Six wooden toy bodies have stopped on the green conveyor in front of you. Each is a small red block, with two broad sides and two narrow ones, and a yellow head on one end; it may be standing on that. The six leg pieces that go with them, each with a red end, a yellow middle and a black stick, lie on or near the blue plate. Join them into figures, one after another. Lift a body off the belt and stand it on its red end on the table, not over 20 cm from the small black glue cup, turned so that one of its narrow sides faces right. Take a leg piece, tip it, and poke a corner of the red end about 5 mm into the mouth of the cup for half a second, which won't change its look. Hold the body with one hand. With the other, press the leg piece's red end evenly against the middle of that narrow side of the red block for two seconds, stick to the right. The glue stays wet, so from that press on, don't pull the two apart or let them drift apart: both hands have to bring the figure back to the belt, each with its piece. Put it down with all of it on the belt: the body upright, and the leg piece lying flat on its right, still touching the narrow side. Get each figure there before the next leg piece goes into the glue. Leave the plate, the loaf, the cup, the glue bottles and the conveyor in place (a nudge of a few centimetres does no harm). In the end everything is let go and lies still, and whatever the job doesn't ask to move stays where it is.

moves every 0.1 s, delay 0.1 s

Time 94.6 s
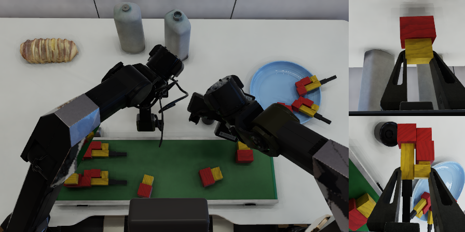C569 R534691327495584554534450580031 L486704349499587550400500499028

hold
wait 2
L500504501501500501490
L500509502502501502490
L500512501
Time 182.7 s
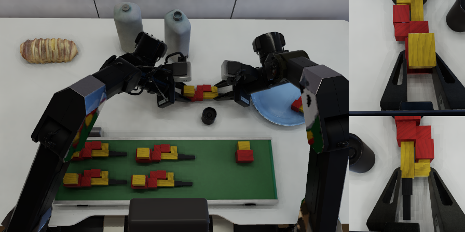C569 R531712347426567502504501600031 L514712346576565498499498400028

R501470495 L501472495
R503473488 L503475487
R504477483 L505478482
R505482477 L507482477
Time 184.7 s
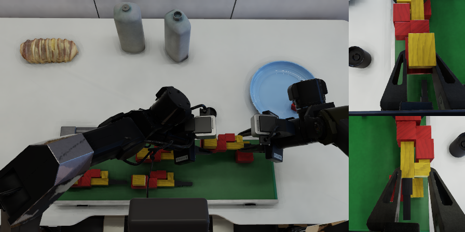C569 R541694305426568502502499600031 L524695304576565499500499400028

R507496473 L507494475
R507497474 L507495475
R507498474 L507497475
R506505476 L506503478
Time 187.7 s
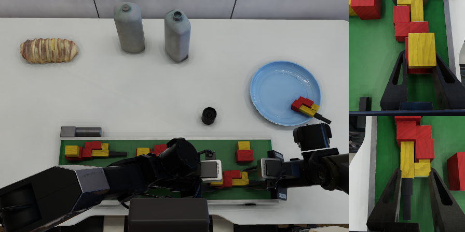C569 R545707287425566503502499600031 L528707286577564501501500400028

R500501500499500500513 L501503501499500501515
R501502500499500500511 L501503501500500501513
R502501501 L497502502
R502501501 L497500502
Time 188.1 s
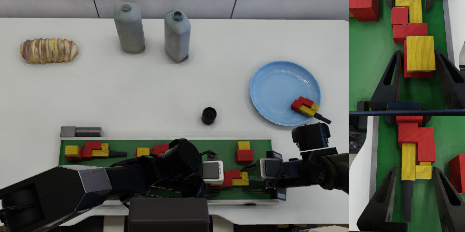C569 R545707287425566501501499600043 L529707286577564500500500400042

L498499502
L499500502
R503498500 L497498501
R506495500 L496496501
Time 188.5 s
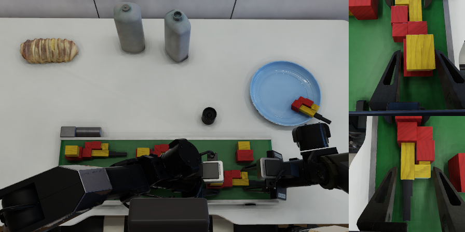C569 R545707287425566501501500600043 L529708286576565500500500400042

R511490501 L492494501
R514486502 L490490501
R516482505497506498506 L486486501
R517478508495510496506 L483483501
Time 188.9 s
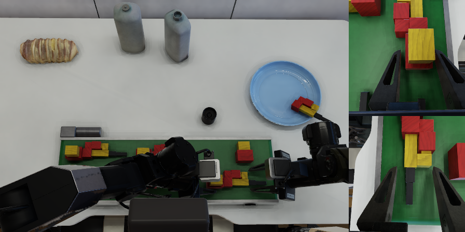C569 R550703287426567500503503600046 L526705286576565500501499400042

R510482512494513494509 L480481505500500498507
R502488513493515493506 L477481510500500498507
R497492512493513493506 L477486520500499499509
R495492512493512493500 L478490527501499499506
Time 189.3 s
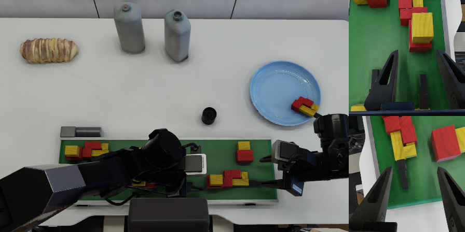C569 R553698291434574507526514596055 L518700289576564499500499400050

R495493512493513493500 L480495532
R494494511494513493500 L480498533
R494494511493512493500 L481499535
R494493511493512493500 L482501535
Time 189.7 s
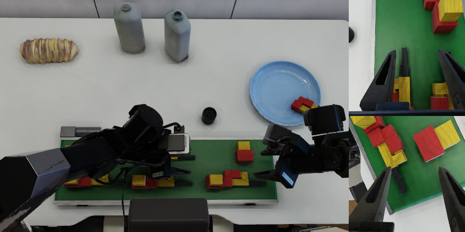C569 R551696296443582511547521586057 L510698301577564499499500400053

R495495511492513493500 L482503534
R494496510492512493500 L482504534
R494497510491512493500 L482503534
R494497510491513493500 L482503534
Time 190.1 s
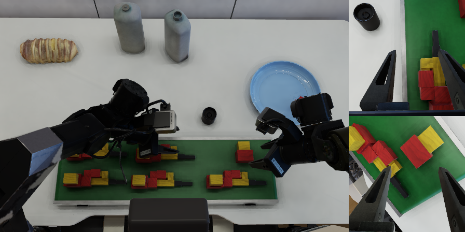C569 R550695300453588511564525572057 L504698311577564500499500400053

R495497510491513493500 L481504534
R495497510491512493500 L481504534
R494498511491513493500 L482504535
R494499511491513493500 L482504535
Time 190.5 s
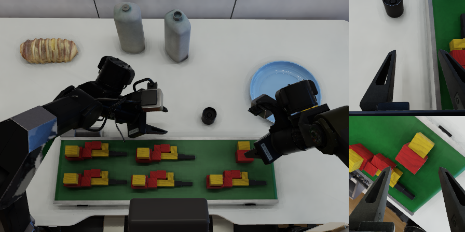C569 R549694304465593507582527550057 L496698325577564500500501400053

R494499510491513493500 L482505534
R495500510491513492500 L482506534
R495500510491512493500 L483506532
R495500509492511494500 L485506529
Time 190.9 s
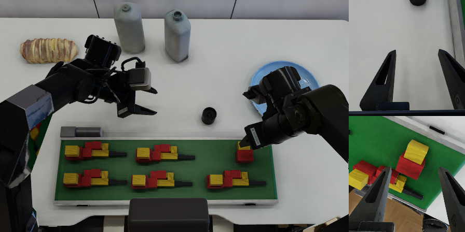C569 R548694308475597500593523529057 L490698337577564500500501400053

R496500507494508495500 L488506522
R496500505495506496500 L490505518
R497500505496506497500 L492504515
R497500505496505497500 L493503513
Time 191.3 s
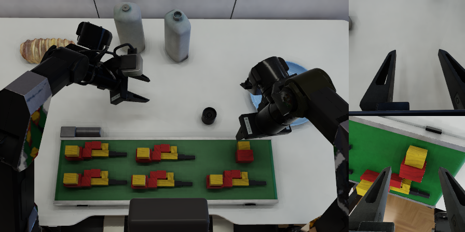C569 R547694311481598495597520516057 L486699344577564500500500400053

R497500503497504497500 L495504510
R497501503497504498500 L496503508
R498500501498503498500 L497502506
R499500502498503498500 L496502506
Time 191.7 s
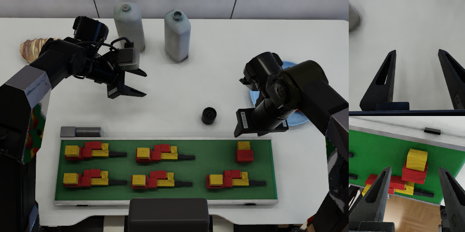C569 R546695312483598492598517509057 L484699347577564500501500400053

R498500503497504498500 L496502507
R498501504497505497500 L496502508
R498501502498502498500 L497502505
L499503502
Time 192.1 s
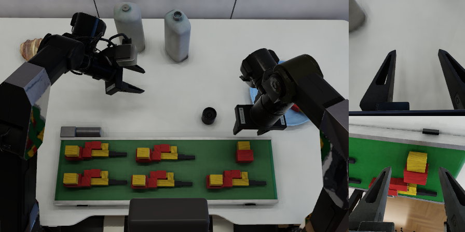C569 R546695313486598490599515503057 L483699350577564500501500400053

hold
hold
hold
hold
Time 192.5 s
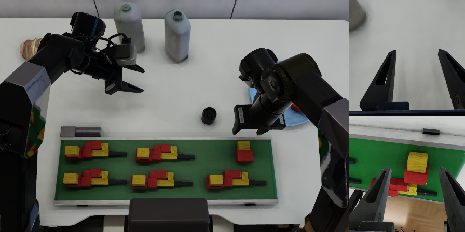C569 R546695313486598489599514503057 L483700350577564500501500400053

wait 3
R500505497497500498500
R500511493494500496500
R500517490490500494500
R500520488488500493500
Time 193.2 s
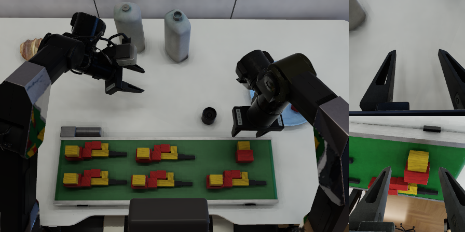C569 R545698311490598483599511503057 L483700350577564500501499400053

R501519489489500493500
R501518491491500493500
R501514493492500495500
R501512495493499496500
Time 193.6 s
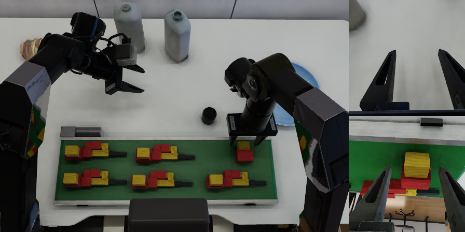C569 R545704307498596471600503502057 L483700350577564500501499400053

R501510497496500497500
R500508497
R500504498
hold
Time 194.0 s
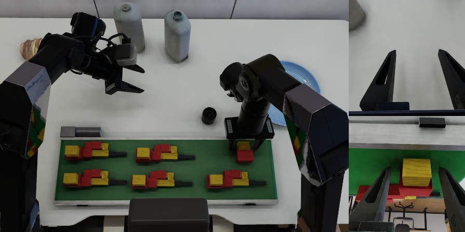C569 R546707306501594466600500502057 L483700350577564500501499400053

R500500501500500500460
R500500501500500500460
R500501501500500500460
R500501500500500500473
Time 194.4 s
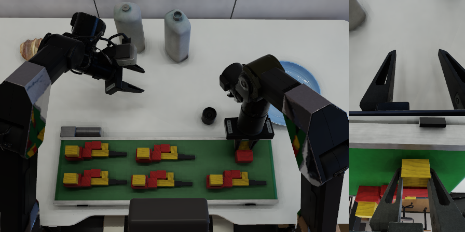C569 R546707306501594467600500502027 L483700350577564500501499400053

R501500500500500500474
R500500500500500500474
R500494500
R500488500
R497480507504500500490
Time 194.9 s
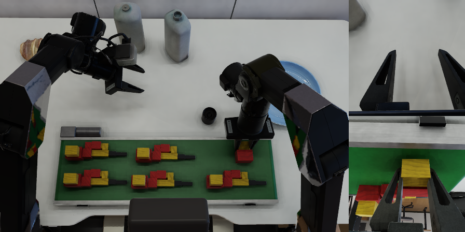C569 R546706306501594466600500502027 L483700350577564500501499400053

R494475514507500500490
R487480523514500501490
R483489529518500501490
R480494530520499501490
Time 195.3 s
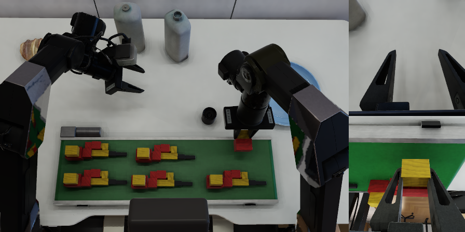C569 R543698312501598479600499501027 L483700350577564500501499400053

R480495530521499501490
R480496529521499501490
R480496527521500501490
R480498524520500501490
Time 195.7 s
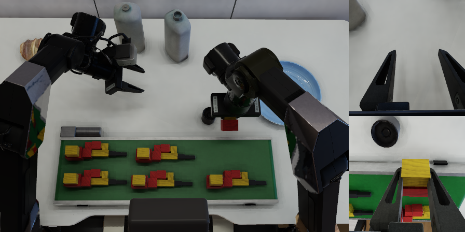C569 R534697327501599512600499501027 L483700350577564500501499400053

R480499523520499500490
R481500521520499500490
R481501520520499501490
R481502518519499501490
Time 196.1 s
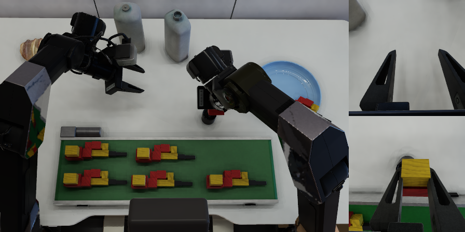C569 R527697337500591541600499501027 L483700350577564500501499400053

R481503517519500500490
R481504516519500500490
R481505514520499500490
R481507513520499500490
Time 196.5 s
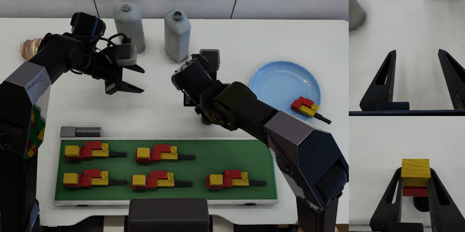C569 R520697345500576565600500500027 L483700350577564500501499400053

R481508511519499500490
R481509510518499500490
R483511508516500500490
R488510504511500500490
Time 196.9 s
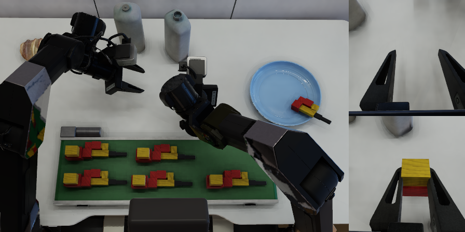C569 R512698350500555583600501499027 L483700350577564500501499400053

R491508503509499499490
R492506504509499499490
R492505503508500500490
R493506502507500500490
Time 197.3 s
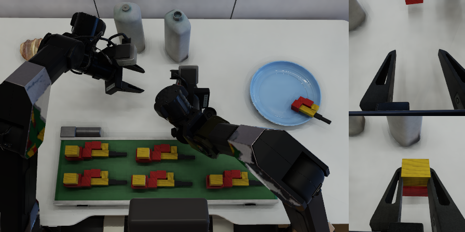C569 R509700352500544590600501500027 L483700350577564500501499400053

R494506501505499500490
R494505500505500500490
R494505500506500500490
R493505500506499500490
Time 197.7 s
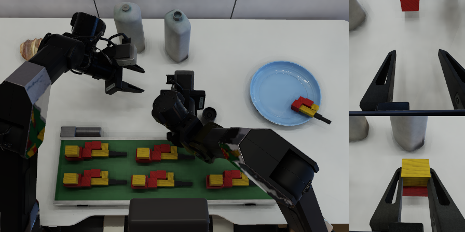C569 R507701353500536593600501500027 L483700350577564500501499400053

R497506500
R499503499
hold
hold
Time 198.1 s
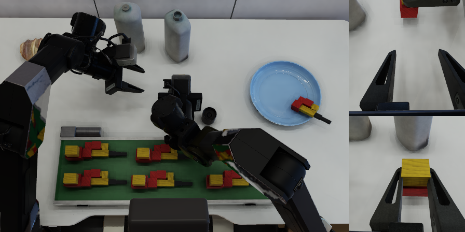C569 R506703353500534594600501500027 L483700350577564500501499400053

hold
R500504499
R500509498
R500513498501501500490
R500515499
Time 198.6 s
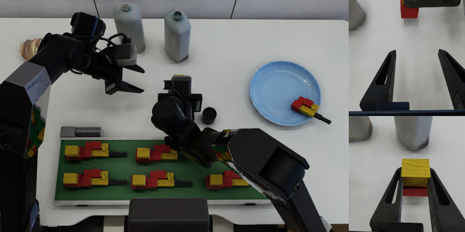C569 R506704352500533595600502500027 L483700350577564500501499400053

R500513499
R500509500
R500505500500500499520
R500502500500500500520
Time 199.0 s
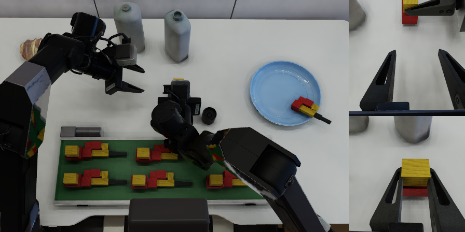C569 R506708352500532595600501499030 L483700350577564500501499400053

R500501500500500500516
hold
hold
hold
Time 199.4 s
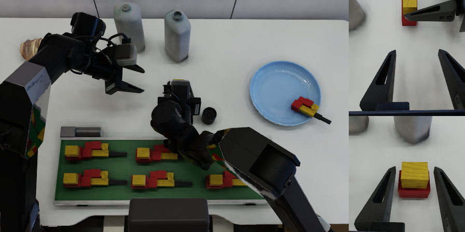C569 R506708352500532595600501499046 L483700350577564500501499400053

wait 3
R500498494
R500496488
R504492478499498500500
R508489471498497499500
R520490477496495498506
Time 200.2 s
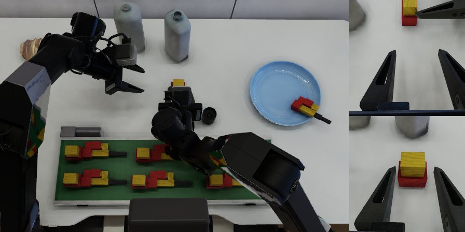C569 R508706345499534594600500501046 L483700350577564500501499400053

R530493485494492497506
R538494491493493497500
R542493495494494497500
R541494496494493497500
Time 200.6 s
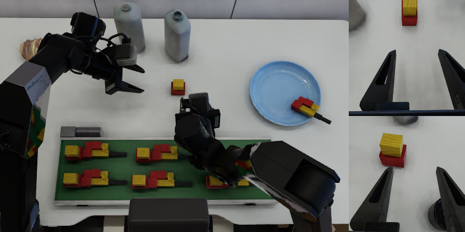C569 R518704339488542590599496515052 L483700350577564500501499400053

R543496497493493497500
R530496499496497498500
R531496499496497498500
R533499496493493497500
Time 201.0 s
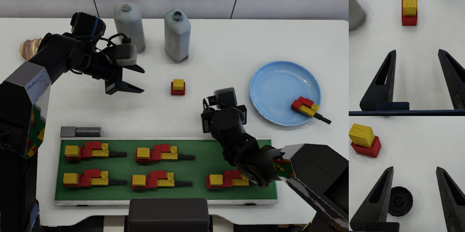C569 R529703338482548586597495524052 L483700350577564500501499400053

R544497496493494497500
R530495499496497498500
R531496498496498498500
R533498496494493497500
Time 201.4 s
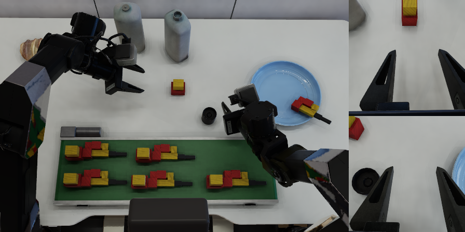C569 R541703336475557578593492536052 L483700350577564500501499400053

R543495497493494497500
R531495499496498498500
R530494501496498498500
R533496498494493497500
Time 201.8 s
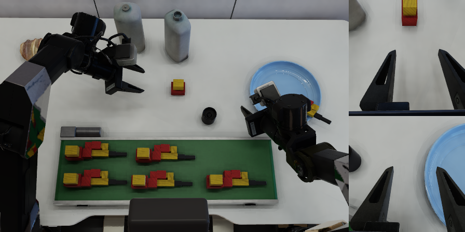C569 R553702334470564570588491546052 L483700350577564500501499400053

R542495498493495497500
R530494500497498499500
R530495500496498499500
R534497497494494497500
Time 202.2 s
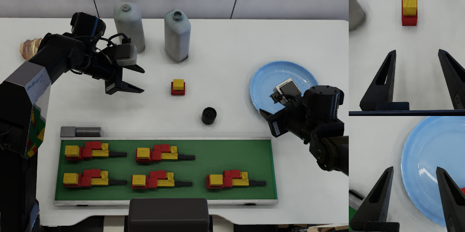C569 R564701333467570563584492553052 L483700350577564500501499400053

R540495499494495497500
R540495498493495498500 L504502500
R541496497492495498500 L508504500
R536496499494496498500 L510505500
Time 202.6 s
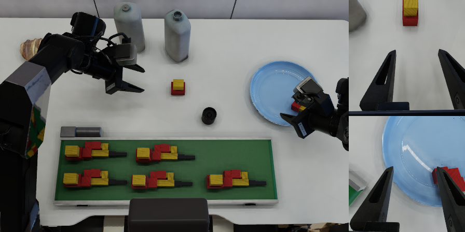C569 R579700331463578551575493565052 L483700351577563501501500400053

R533496499494496498500 L517509499
R530497498494496498500 L521512500
R528497499495497498500 L521513499
R523498499496497499500 L517512498
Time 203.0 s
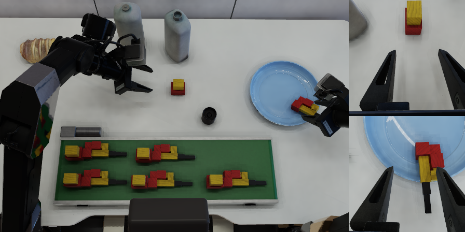C569 R590699330463583542570495572052 L490703351577563501501500400053

R517498499 L512508499
R514498499498499500500 L510506499
R512498499498498499500 L509506500
R511499500 L509505499
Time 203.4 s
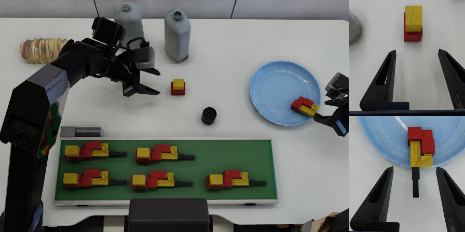C569 R595698329462584538567497574052 L493705351577564500501500400053

R510499499498500500500 L508505499
R510499498498499500500 L508504499
R510499499498499499500 L508504500
R509500499 L507504499
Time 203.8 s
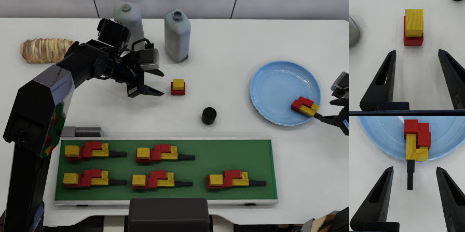C569 R598698329462586535565498576052 L496707351577564500501499400053

R506499500 L505503499
R504499500 L502501499
R502500500 L501501500
R502500499 L501500500
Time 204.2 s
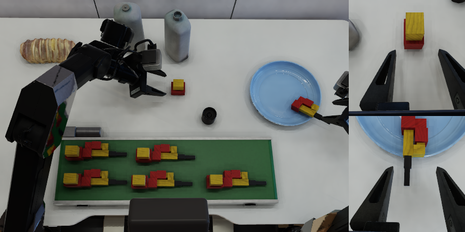C569 R599698329462586535565498576052 L497707351577564500501500400053

R502500499
R502500500
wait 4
R498505502
R495511503499500500500
R492516505
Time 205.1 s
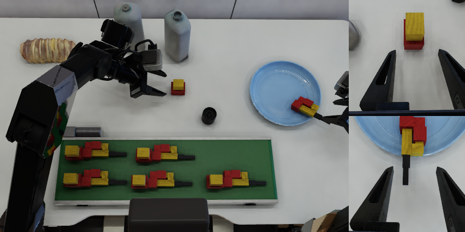C569 R600699329463586535566498575052 L497707351577564500501500400053

R489519506498500499500
R490518506
R490516505
R492513504
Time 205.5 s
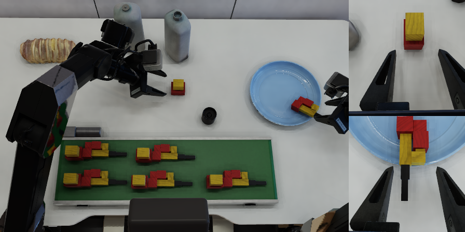C569 R597706332464587534567498574052 L497707351577564500501500400053

R493511503
R494508503
R495507502
R496504501
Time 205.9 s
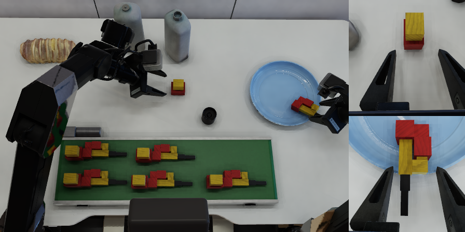C569 R595709333464587534567498575052 L497707351577564500501500400053

R497502500
R498501501500499500460
R498501501500499500460
R499501500500500500463
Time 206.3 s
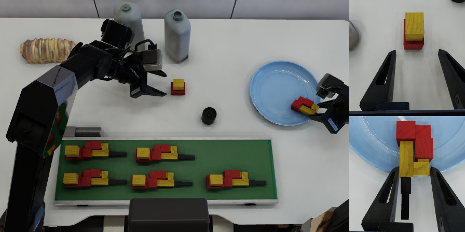C569 R595710333464587534566499575031 L497707351577564500501500400053

R499500500500500500470
R499500500500500500470
R499500500500500500470
R500495500
R500489500
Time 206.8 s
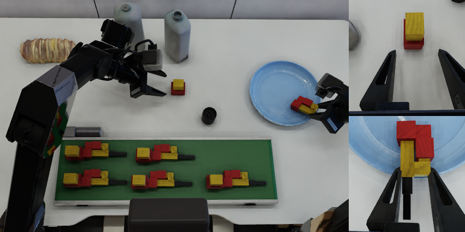C569 R595710333464587533566499575031 L497707351577564500501500400053

R495479500501499499490
R490470501502498498490
R478472502503495495490
R470479502504493492490
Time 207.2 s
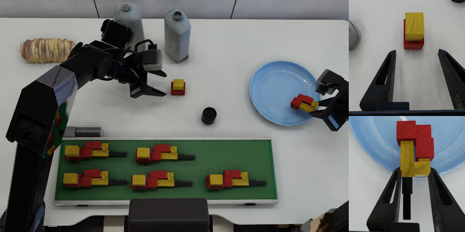C569 R591702333466588533564496576031 L497707351577564500501500400053

R466484500504492492490
R465485500504492493490
R464487500504492493490
R462488500505491492490
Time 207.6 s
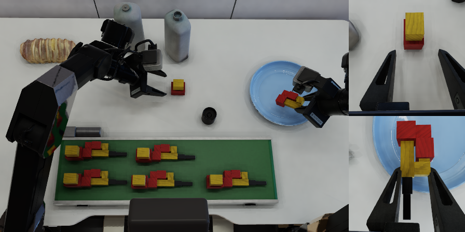C569 R578697333473590533556487582031 L497707351577564500501500400053

R475491501504494495490
R474491501503494496490
R471491501503494493490
R461490500504491492490
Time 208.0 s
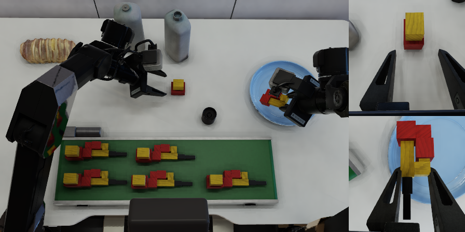C569 R567694333478591535547478585031 L497707351577564500501500400053

R474493499503494496490
R474494500502494496490
R471493501503494493490
R460492500504491492490
